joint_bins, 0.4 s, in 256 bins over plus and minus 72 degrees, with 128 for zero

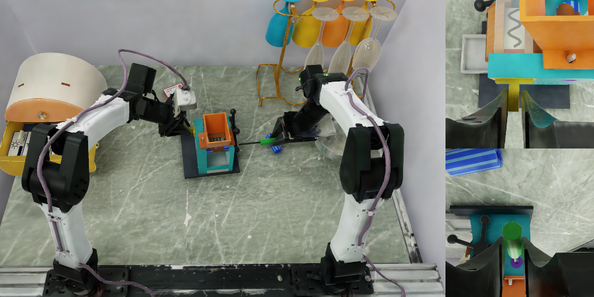R joints 6 113 90 -67 -16 88, 363 -186 111, -1 28 -96, -99 -13 -3, 15. L joints -19 110 81 -28 48 51, 392 64 124, 11 -83 -55, -99 -12 -1, 13. Camera -180 3 960, 52 -4 -85, -2 -100 3

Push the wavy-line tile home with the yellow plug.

130 127 127 129 128 130 0 132 125 133 111 130 133 182
